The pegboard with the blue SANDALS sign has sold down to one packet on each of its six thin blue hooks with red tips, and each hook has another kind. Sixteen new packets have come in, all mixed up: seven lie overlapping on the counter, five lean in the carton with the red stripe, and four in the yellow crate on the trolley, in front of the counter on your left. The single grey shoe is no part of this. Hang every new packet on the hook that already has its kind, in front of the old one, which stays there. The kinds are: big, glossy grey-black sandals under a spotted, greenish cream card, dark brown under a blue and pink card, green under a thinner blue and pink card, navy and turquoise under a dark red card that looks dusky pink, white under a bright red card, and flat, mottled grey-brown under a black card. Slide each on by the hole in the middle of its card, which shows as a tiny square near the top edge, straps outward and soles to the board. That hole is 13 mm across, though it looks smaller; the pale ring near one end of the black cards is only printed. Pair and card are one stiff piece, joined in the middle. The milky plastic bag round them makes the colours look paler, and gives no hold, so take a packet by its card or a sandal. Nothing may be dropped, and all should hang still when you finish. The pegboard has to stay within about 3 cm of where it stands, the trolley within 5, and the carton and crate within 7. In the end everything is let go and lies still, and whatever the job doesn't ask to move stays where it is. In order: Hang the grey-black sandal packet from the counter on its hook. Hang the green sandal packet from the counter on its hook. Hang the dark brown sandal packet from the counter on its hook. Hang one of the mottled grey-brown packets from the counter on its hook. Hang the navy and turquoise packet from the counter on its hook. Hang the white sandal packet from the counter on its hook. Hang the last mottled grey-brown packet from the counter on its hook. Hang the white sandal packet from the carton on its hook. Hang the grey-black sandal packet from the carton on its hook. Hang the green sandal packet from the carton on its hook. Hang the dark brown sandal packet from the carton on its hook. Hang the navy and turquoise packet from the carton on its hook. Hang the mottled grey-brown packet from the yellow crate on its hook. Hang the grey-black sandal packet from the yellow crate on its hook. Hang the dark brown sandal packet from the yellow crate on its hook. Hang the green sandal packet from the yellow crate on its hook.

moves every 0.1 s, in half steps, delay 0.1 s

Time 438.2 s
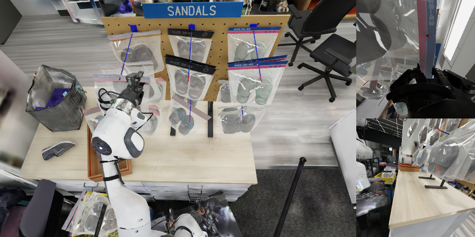C561 R454663392523521595499403522038e463726241

R499498504
R499498502
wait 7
R499498504
R500500506
R500502515
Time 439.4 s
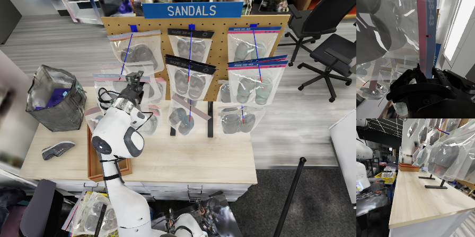C561 R453663393523521595499402522038e463726242

R501504523
R502504533
R502502541
R504500549
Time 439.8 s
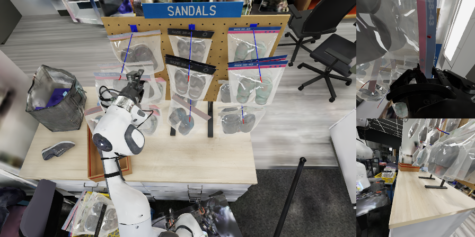C561 R453664396523521595499403522038e463726244

R503498553
R502496556
R502494556
R499492538
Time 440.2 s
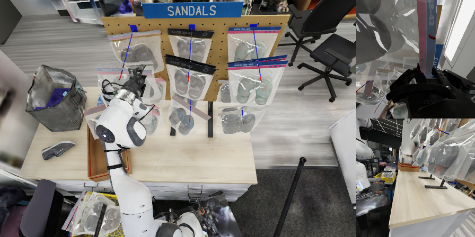C561 R454665404523521595499403522038e464725251

R498492534
R497494530
R497498530
R499500523
